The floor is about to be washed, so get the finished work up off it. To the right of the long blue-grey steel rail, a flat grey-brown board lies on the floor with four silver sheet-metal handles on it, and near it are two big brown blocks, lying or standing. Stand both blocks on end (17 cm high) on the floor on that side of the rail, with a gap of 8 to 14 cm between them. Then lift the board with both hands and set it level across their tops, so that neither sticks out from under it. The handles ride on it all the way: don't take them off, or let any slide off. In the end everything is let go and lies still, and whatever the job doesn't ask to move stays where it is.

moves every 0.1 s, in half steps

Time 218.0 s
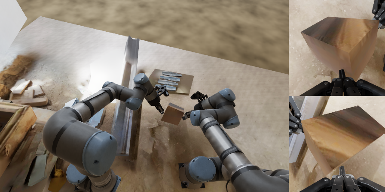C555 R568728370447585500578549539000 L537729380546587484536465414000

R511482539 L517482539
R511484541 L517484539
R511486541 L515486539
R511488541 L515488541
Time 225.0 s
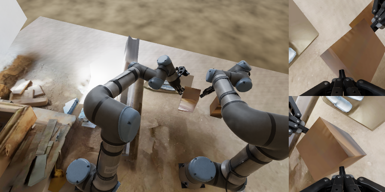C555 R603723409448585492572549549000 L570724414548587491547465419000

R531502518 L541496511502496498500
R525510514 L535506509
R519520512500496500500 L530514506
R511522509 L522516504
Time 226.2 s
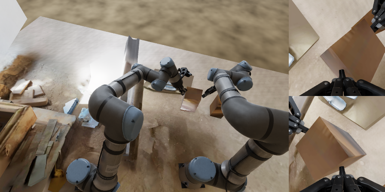C555 R607727411449585491571548551000 L575727416549587493550465420000

R498506498 L502504498
R500504498 L500504500
R502504498 L496504500498500500500
R510496497 L488496501
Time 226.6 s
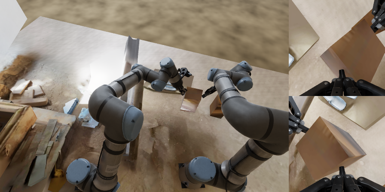C555 R608727411448585491571548551000 L575728416549587493549465420000

R518488495 L478488502
R523448494 L474446504
R524408496 L474404504
R524374496 L476368504
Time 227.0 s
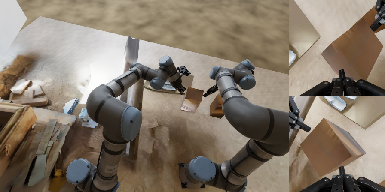C555 R610722411448585491571549551000 L572723416549587492550465421001

R522350496 L478344504
R522338496 L478334504
R521334494 L478328504
R516372495 L484368503
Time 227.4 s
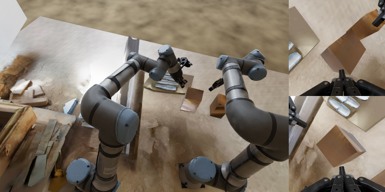C555 R612704411448585491571549551000 L570705417549587492550465421001

R510412495 L488406501
R506450496 L494444502
R504474498 L496470502
R502486498 L498482502
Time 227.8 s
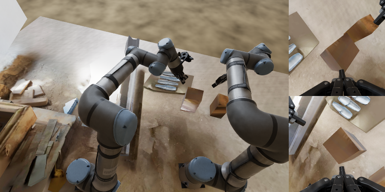C555 R613695410448585491571549551000 L569697417549587492550465421001

R502494498 L498488502
R502496498 L500492500
L500492500
L500494500
L500494500
L500494500
L500494500
L500494500
L500494500
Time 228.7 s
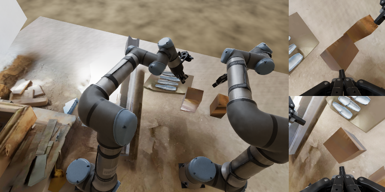C555 R614695410448585491571549551000 L569696417549587492550465421001

L500496500
hold
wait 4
L495504510502502500500
L488518531506506500500
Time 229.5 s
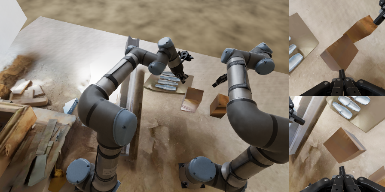C555 R614695410448585491571549551000 L569696417549587492549465420001

L473540564514512499500
L452568605524520500500
L429596641532528501500
L404620673542534503500
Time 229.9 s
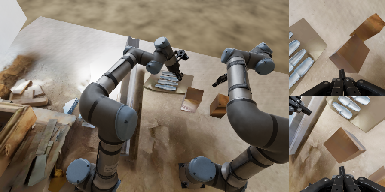C555 R614695410448585491571549551000 L564701428549587496543472414001

L380642695548540506500
L402616655538532505500
L385628661540534507500
L369638664543538509500
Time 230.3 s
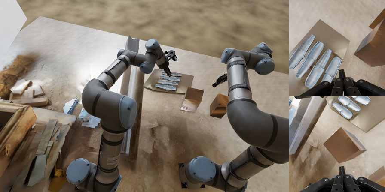C555 R614695410448585491571549551000 L551716449548588505530489405001

L391612630533530509500
L371624638537534511500
L357632639539536513500
L340642642541538517500
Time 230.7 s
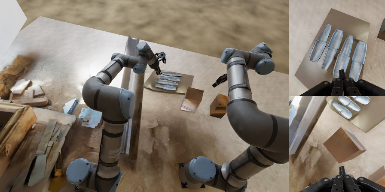C555 R614695410448585491571549551000 L536730467546588513516506401001

L371614610533530515500
L372612600531530514500
L381604587527526514500
L390594576523524514500
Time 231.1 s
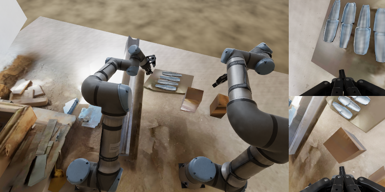C555 R614695410448585491571549551000 L520743480542588520502521402001

L409578559519520512500
L437556537511514509500
L462536521508508505500
L479524508
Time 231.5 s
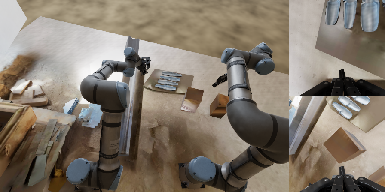C555 R614695410448585491571549551000 L511749486541588523495527404001

L490516503
L496512500
L498512498
L500510498
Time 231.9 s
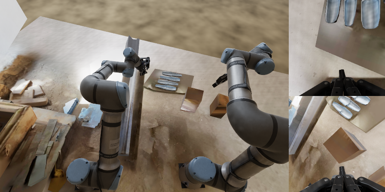C555 R614695410448585491571549551000 L511750486541588524495528404001

L500510498
L500510498
L500510498
L500508498
L500508498
L500506498
L500504498
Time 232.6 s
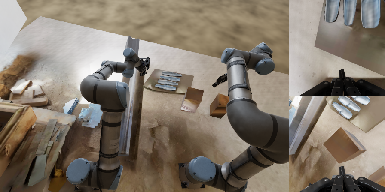C555 R614695410448585491571549551000 L510751486540588523495528404001

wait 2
R500506506
R498522522502502500500
R496548546504504498500
R494578574506508496500
R490610598510510495500
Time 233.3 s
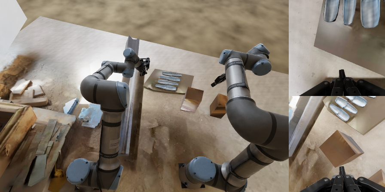C555 R613700415448585493572547551000 L510751486540589523495528404001

R485636615513512493500
R478656627515514493500
R472668630517516493500
R466674628516516495500
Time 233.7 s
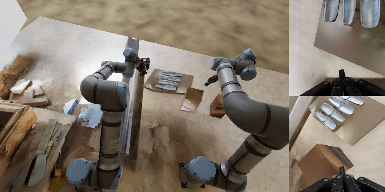C555 R611717430451587501576542549000 L510751486540589523495528404001

R461672619518516495500
R456666605518516497500
R455652589516516499500
R456632573514514499500
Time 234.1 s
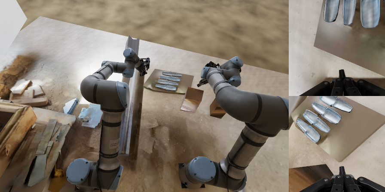C555 R607737443453587511580537547000 L510751486540589523495528404001

R462608555512512501500
R471580538508508501500
R480552523506504500500
R489530511
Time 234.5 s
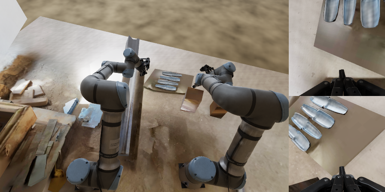C555 R603747449453587516582536546000 L510751486540589523495528404001

R494516506
R496508502
R498506500
R498504500
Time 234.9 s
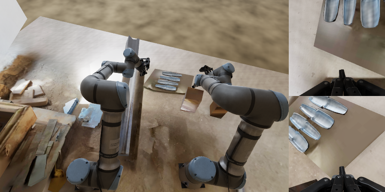C555 R602749449453587517582535546000 L510751486540589523495528404001

hold
hold
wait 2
R498510500500502500540 L502508498
R494518500500502500540 L504514498
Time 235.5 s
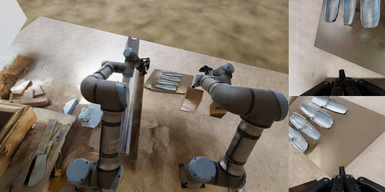C555 R602749449453587517582535546000 L511751486540588523495528404001

R492524499500502500540 L506522496
R492528499500500500540 L508530497
R490530501500500500540 L508534495
R490532501500500500531 L508536495
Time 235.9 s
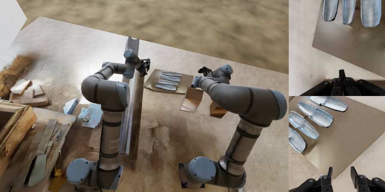C555 R601752449453587517582535545040 L511754486540588523495528404001

R488532501500500500519 L511534493
R488530501500500500520 L513534493
R490522501500500500509 L510526495
R490520503 L512524495
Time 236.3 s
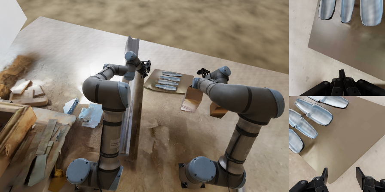C555 R599756449453586517582536545059 L513758486540588523495528404001

R488518503 L513520493
R488516503 L513518493
R488514503 L511516493
R490512503 L510514495
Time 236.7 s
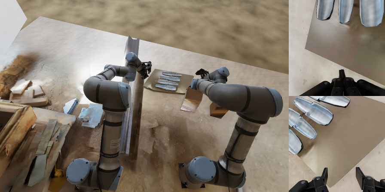C555 R598758450453586517582536545059 L514760485540588523495528404001

R492510503 L508512495
R494508504 L506510496
R494504502 L506508494
R494502502 L508506495
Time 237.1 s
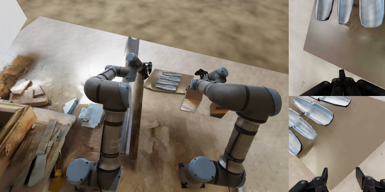C555 R597759450453586517582536545059 L515760485540588523495528404001

R494498504 L508504495
R494498504 L511502493498502500500
R492496503 L515500491
R492494505502498500500 L517500491
